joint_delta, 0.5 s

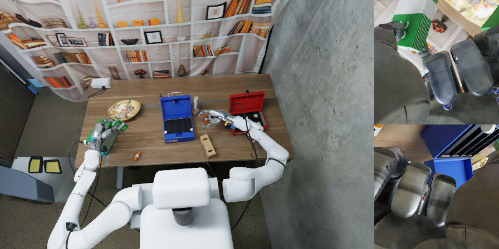R joints -17 -65 -69 -76 20 39 12, 523 -157 124, -18 73 -66, -98 -19 6, 82, tips -66 -113 237, -66 -211 235, -27 -142 136, -6 -143 132, 16 -145 129. L joints 114 54 -42 -128 -33 10 8, 472 366 272, 50 -75 -43, 75 63 -23, 15, tips -46 157 224, -45 181 225, -21 153 128, 0 156 123, 20 157 118. Camera -143 -14 1345, 47 -3 -88, -8 -100 -1

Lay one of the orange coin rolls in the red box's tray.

R496488503483429428441502t500499500i500501500m500500500 L490536424407444787642485i500500500
